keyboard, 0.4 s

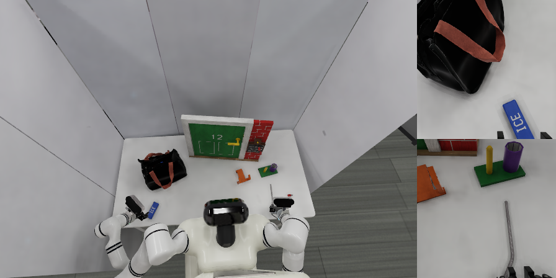R 353 1326 296, 1 87 50, 100 0 -1, 16. L -376 1234 260, 15 90 41, 70 20 -69, 50. Camera 1371, -2 87 49, 100 2 0

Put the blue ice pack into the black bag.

L> a13 f60 s42 k1 q16 l10
